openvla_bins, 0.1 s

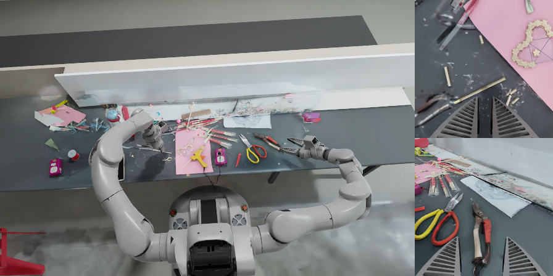R 444 35 1416, -58 -19 79, 67 -66 33, 69. L -269 67 1442, 7 41 91, 78 54 -31, 19. Camera 1358, -2 -47 -88

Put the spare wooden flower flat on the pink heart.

128 128 128 128 128 128 149 117 129 127 128 122 116 38
